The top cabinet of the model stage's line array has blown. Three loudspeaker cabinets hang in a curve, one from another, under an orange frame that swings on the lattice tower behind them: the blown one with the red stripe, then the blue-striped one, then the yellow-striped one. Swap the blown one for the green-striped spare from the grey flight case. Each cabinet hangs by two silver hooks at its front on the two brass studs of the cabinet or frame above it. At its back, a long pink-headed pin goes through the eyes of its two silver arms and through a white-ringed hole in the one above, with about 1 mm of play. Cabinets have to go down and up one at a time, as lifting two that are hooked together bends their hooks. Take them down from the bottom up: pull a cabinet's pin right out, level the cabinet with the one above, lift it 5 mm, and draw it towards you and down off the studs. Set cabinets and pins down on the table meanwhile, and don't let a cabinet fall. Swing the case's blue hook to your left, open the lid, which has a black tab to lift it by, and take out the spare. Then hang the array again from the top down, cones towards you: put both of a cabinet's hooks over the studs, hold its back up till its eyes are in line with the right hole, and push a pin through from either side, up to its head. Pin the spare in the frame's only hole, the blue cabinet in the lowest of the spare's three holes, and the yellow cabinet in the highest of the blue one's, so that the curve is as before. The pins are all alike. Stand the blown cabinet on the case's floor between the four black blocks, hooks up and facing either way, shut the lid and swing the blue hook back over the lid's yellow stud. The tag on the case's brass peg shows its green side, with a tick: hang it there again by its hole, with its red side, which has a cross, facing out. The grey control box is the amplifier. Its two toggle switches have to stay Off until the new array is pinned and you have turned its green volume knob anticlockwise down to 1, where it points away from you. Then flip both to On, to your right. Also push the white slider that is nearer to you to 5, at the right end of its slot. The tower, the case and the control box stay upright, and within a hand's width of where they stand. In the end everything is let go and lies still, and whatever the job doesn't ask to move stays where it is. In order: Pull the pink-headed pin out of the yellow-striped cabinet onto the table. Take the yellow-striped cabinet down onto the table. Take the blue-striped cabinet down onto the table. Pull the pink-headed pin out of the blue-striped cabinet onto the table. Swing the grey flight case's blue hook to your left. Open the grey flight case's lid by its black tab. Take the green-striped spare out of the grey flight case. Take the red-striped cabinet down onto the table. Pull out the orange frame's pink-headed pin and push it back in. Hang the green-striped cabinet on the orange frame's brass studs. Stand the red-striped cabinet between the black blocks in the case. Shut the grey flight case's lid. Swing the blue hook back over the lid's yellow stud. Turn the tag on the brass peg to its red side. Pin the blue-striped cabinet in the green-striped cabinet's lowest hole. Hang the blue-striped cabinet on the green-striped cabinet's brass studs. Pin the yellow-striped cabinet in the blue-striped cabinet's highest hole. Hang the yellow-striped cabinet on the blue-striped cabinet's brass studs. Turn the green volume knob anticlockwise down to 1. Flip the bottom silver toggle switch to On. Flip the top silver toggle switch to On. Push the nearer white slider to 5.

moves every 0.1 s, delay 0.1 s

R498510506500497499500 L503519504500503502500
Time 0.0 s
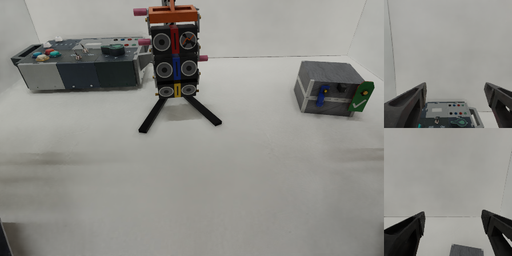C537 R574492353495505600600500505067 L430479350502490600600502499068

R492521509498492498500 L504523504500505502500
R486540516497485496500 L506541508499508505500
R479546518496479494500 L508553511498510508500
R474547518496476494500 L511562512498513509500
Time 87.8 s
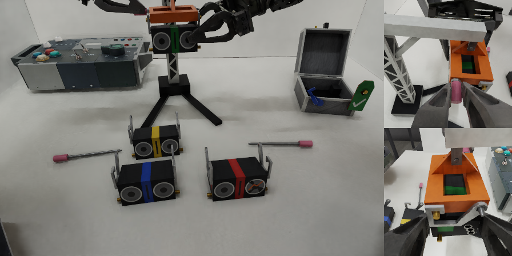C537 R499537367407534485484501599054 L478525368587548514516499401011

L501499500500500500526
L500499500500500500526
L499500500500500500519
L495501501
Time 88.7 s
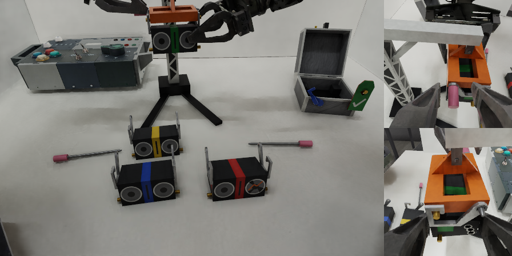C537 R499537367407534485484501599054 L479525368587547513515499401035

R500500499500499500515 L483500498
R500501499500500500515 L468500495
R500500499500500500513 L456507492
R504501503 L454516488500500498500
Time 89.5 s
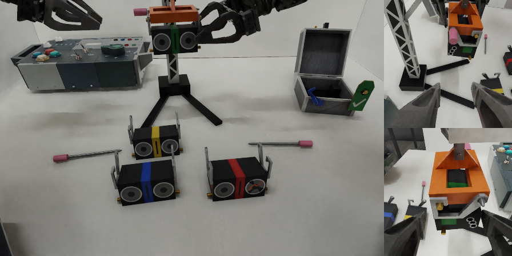C537 R506537367407535488487500599067 L454533363590542514514503401035

R535502481517536489500 L473525487499501495500
R531505473517533485500 L490513491498501497500
R531508469515528480500 L502506494498502498500
R529511466514523477500 L504505494498502498500
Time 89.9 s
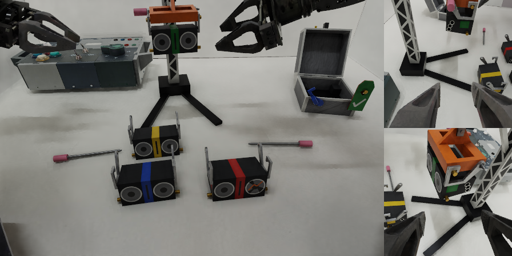C537 R518537361418546534524474594067 L446538361591539515515503401035

R528513465511517475500 L504504495
R526514464508513474500 L504504495
R521517462504508474500 L503503496
R517519461500504474500 L502502498
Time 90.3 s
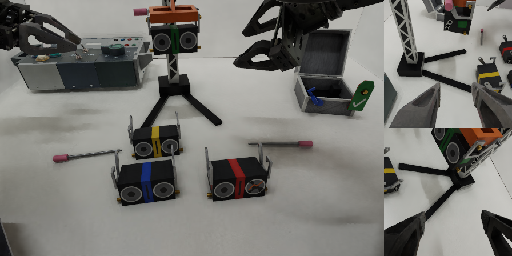C537 R526539348443562554525450583067 L447539360592538514514502401035

R510521460495500473500 L502501499
R506523459492497472500
R501524458487493470500
R496522460484491470500
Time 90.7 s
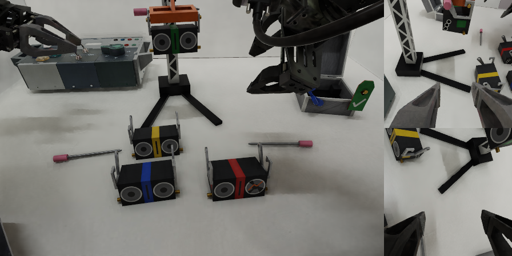C537 R528545336462579548505450587067 L447539360592538513514502401035

R492520460475492472500
R491520459469493472500
R491520463459496477500
R491520466453500480500
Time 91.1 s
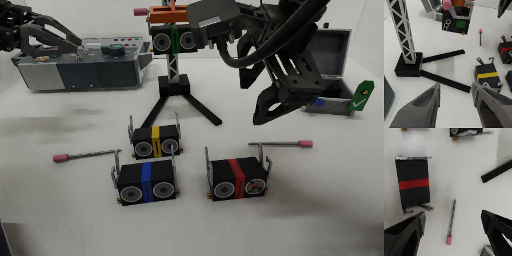C537 R525551322489598515482484597067 L447539359592538513513502401035

R492521477467503487500
R494522487484503492500
R494524495495500496500
R494525497
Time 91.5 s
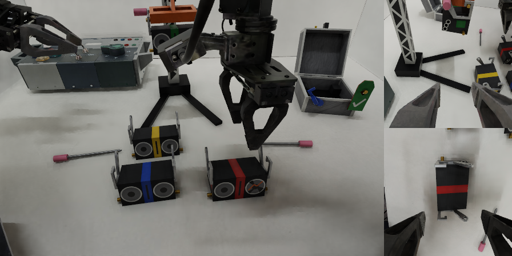C537 R523558316501599487485513598067 L447539359592538513513502401035

R496517499
R499509500
R501503501
R501502501
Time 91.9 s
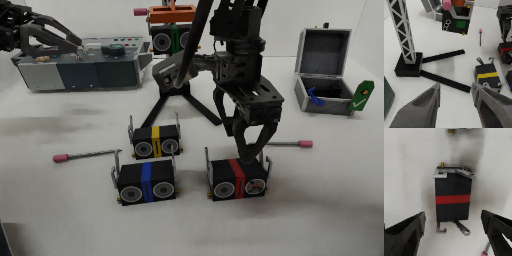C537 R521562316502599486484514598067 L447539359592538513513502401035

R501502500
R501501501
R501501501
hold
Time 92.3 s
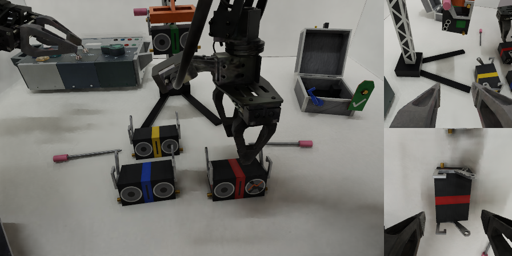C537 R521563316502599486484514598067 L447539359592538513513502401035

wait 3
R500513499500501500500
R500527496499502501500
R500530495
R504528493
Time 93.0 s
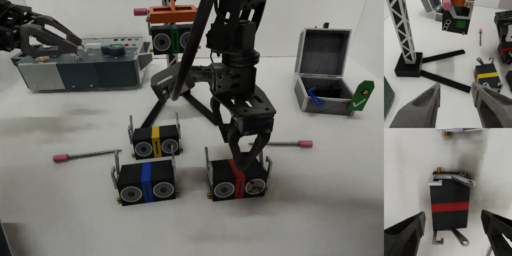C537 R520569316500599486486514598067 L447539359592538513513502401035

R505524493
R505524493
R505516494
R505508494
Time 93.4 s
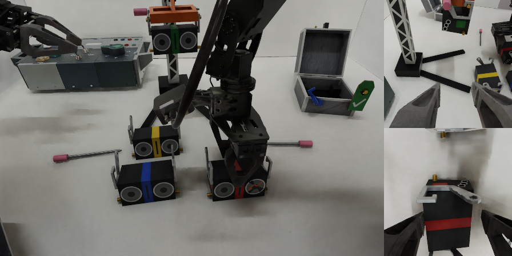C537 R520576315500599486487514598067 L447539359592538513513502401035

R506503494499499499491
R506502494499500499491
R506502494499499499494
R505502495
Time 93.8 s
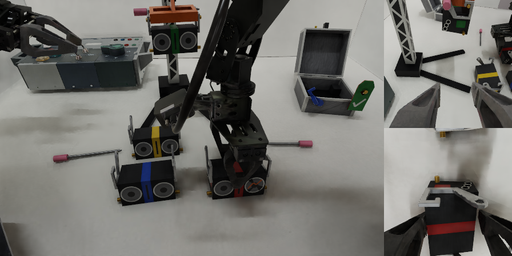C537 R521577315500599486487514598059 L447539359592537513513502401035

R504501496
R502501497
R501501498500500499460
R500500499500500500460
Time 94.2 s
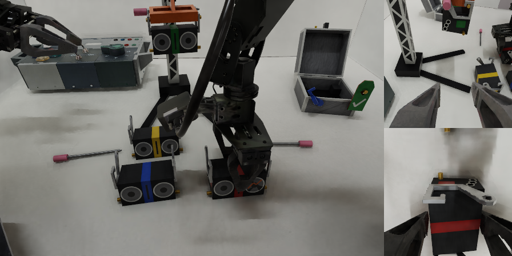C537 R521577314501599485486515598053 L447539359592537513513502401035

R500500499500500500460
R500500499500500500460
R500500499500500500460
R500485500
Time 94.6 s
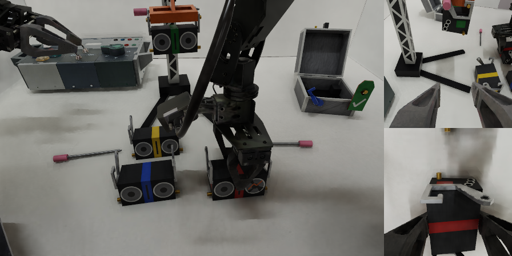C537 R521577314501599485486515598054 L447539359592537513513502401035

R501470501
R513466515
R526469528501500501490
R540476542501500501490
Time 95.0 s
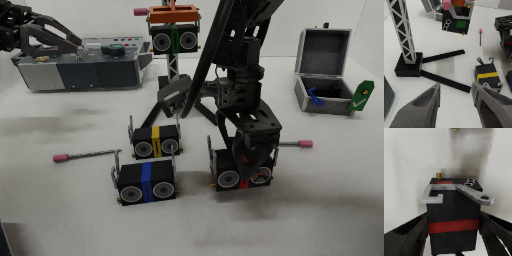C537 R525568317502599485484515597054 L447539359592538513513502401035

R548479548
R550481549501500500490
R548480551
R546479551503503501490
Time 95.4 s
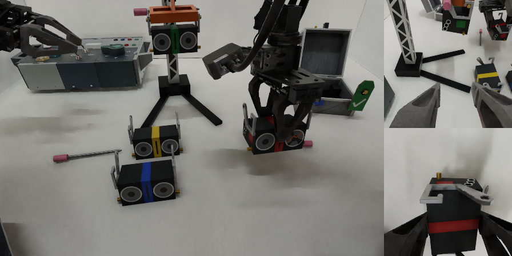C537 R542563331503599484482516597054 L447539359592538513513502401035

R546479551504505501490
R546481548505510500490
R546482545506514500490
R545483542507518500490
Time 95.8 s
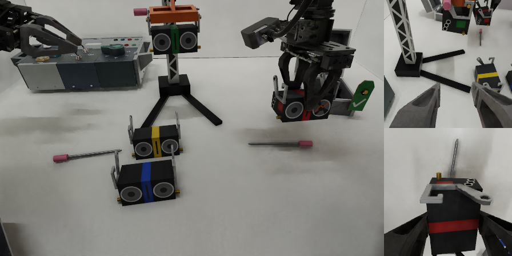C537 R557558345501599486492514599054 L447539359592538513513502401035

R545483541507520500490
R545486545507517498490
R544490550506514497490
R543495556505509494490
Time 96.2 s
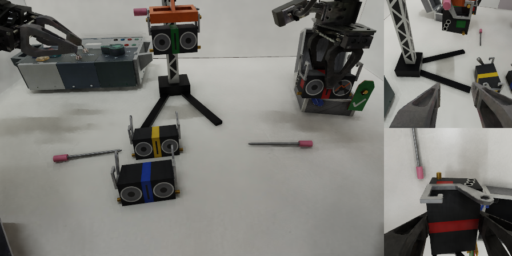C537 R571555358501600492510508599054 L447539359592538513513502401035

R543496560504505492490
R538499555503503492490
R534501548503502492490
R523506532503501494490
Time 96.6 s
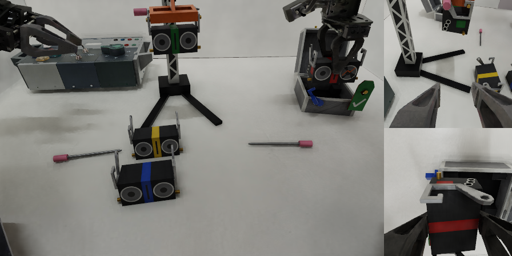C537 R583556375509599494514505599054 L447539359592538513513502401035

R514510520502501495490
R508512512502502496490
R506513510502502496490
R504506509503501497490
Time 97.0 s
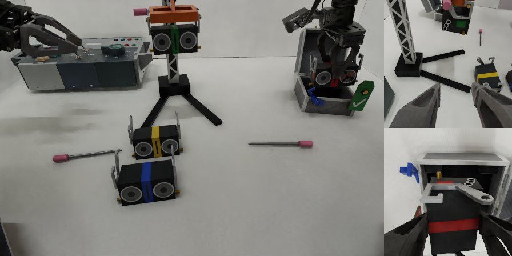C537 R586562378514599493516505599054 L447539359592538513513502401035

R503500508503500498490
R502496507
R502496506
R503496505
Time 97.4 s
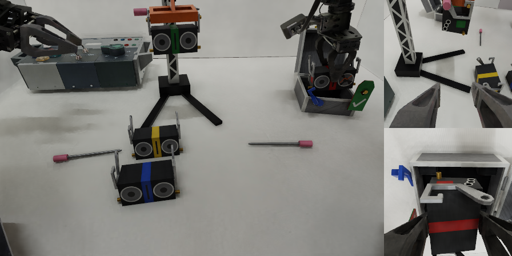C537 R586563379515599494515503599054 L447539359592538513513502401035

R503495505
R502496505
R502496505
R502496504
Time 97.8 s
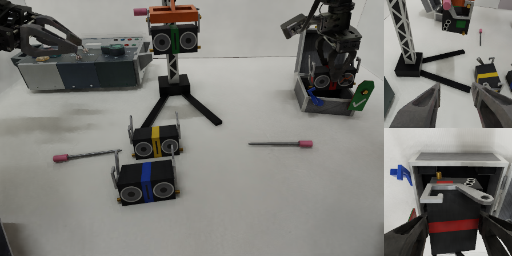C537 R586563380516599495515503599054 L447539359592538513513502401035

R501497502
R501498502
R501498502
R500498501
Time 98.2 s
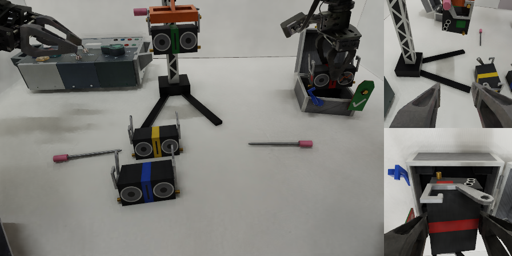C537 R586562380516599496515502599054 L447539359592538513513502401035

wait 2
R501501500
R501504500499501500490
R501507500
R502510500
R502512499
R503512499499501501490
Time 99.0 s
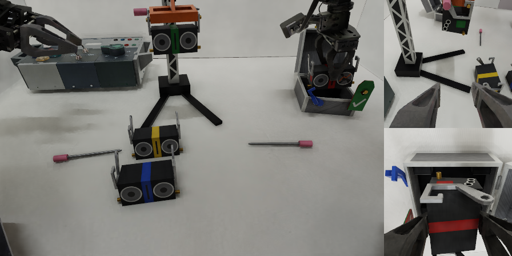C537 R586563381516599496516502599054 L447539359592538513513502401035

R500510499
R498509499
R496508499
R494508500
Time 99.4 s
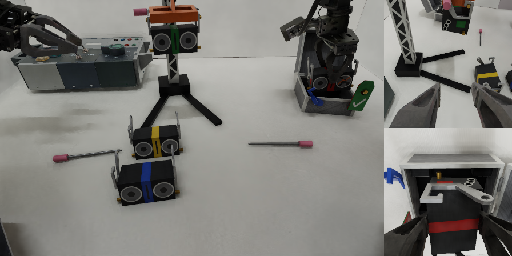C537 R586565381515599495517502599054 L447539359592538513513502401035

R495507499
R495506499
R496508499
R497511498499500502490
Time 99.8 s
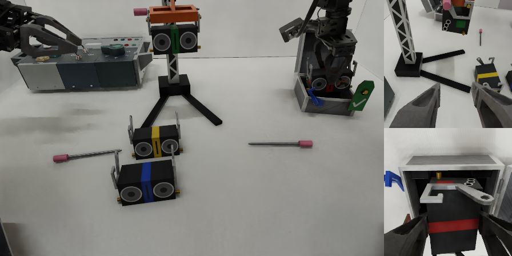C537 R586566381515599495517502599054 L447539359592538513513502401035

R497510498
R498511497499499504490
R500513496499499506490
R501515494500500511490
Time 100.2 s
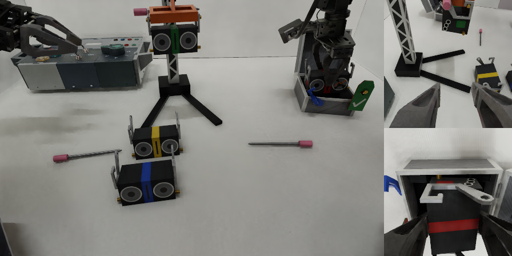C537 R585567382512599497516501599054 L447539359592538513513502401035

R502515493501500514490
R501512492500501510490
R500511491498501505490
R499512490496500503490
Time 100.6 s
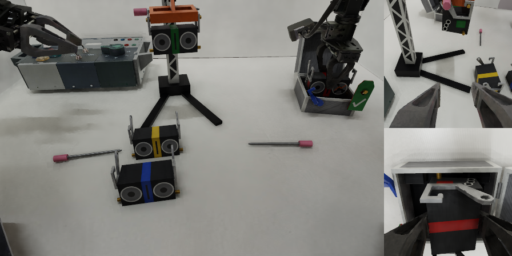C537 R587569382500600499517500599054 L447539359592538513513502401035

R498514490493499503490
R499516491491500502490
R500512495493500502490
R501511498493500502490
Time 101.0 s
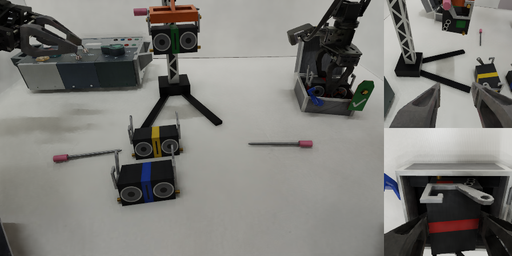C537 R586572380499600493516507598054 L447539359592538513513502401035

R501511499492500502490
R501510498493500501490
R500507498496500501490
R500505498
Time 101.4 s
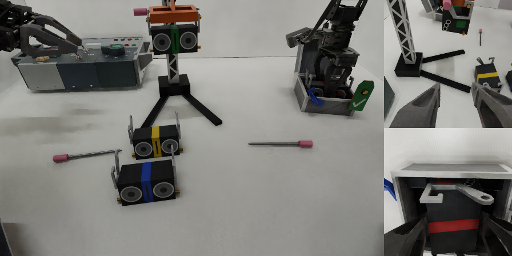C537 R586574381498599487517513598054 L447539359592538513513502401035

R500504498
R500505497
R500505497
R500503498
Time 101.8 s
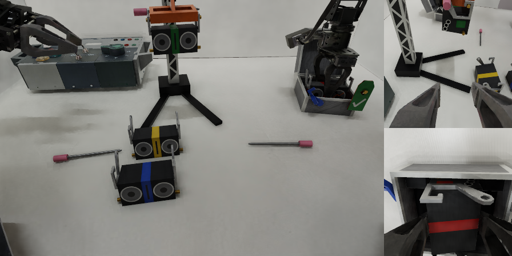C537 R586575381497599486517514598054 L447539359592538513513502401035

R500502498
hold
hold
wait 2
R500500500500500500515
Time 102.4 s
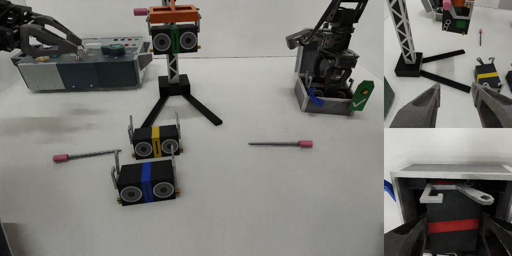C537 R586575380497599486516514598054 L447539359592538513513502401035

R500500500500500500515
R500500500500500500513
hold
hold
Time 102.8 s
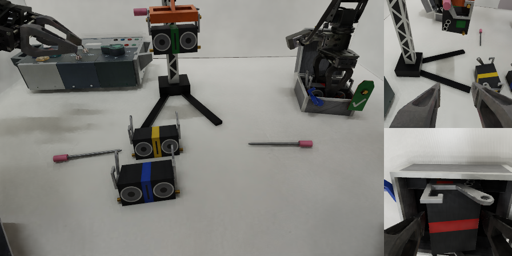C537 R586575380497599486516514598067 L447539359592538513513502401035

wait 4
R500480500
R500460501
R500446504501503500500
R500441508502505500500
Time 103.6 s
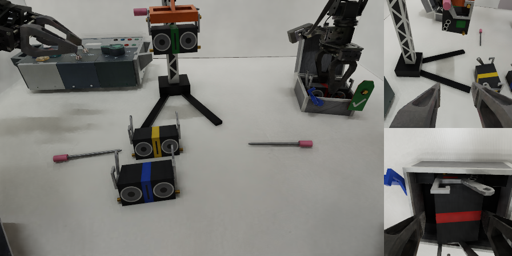C537 R586565380497599484517517597067 L447539359592538513513502401035

R499449511505513500488
R499457514507520500488
R498463517509525500480
R498465518509527500486
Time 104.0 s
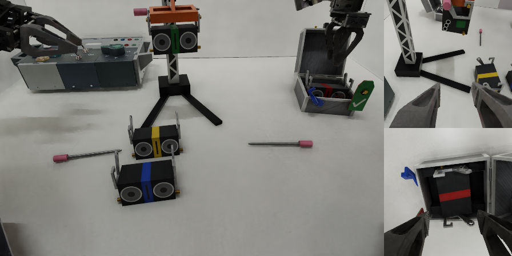C537 R586553382494599489536512592051 L447539359592538513513502401035

R498467520510528500480
R499468520510528500487
R499471523510528500482
R499474526510528501488
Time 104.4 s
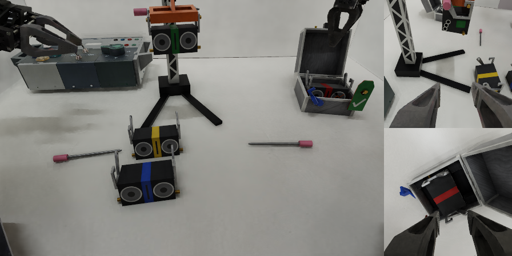C537 R585545387493600499566505575027 L447539359592538513513502401035

R500479530511528501489
R501482532511527500494
R501488536510527501493
R501494538509527501495
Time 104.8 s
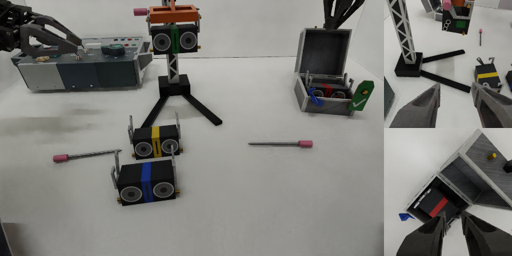C537 R586540396494599512588499548015 L447539359592538513513502401035

R501499539509527501494
R500500540509526500500
R499500540509526500500
R498499541509525501500
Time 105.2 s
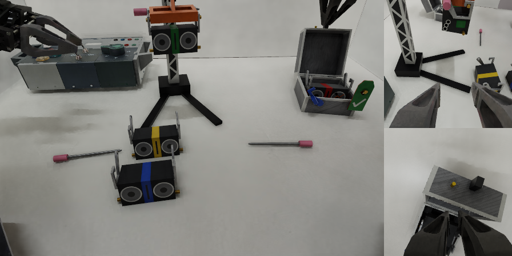C537 R587542408499598521599498514008 L447539359592538513513502401035

R497499541509525501492
R498498541509526500492
R497498528507516500500
R496495516505506499500
